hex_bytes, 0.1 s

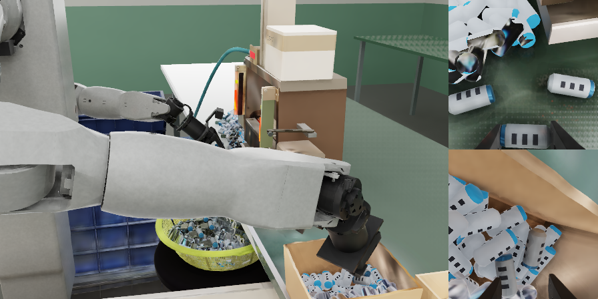R 234 459 649, 37 85 38, 59 -53 61, 32. L -7 511 1340, 76 65 1, 2 0 -100, 33. Camera 527, 0 35 93, 100 0 0

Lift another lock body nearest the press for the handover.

7FF8317A8800800800A298038017FA800800800FFF
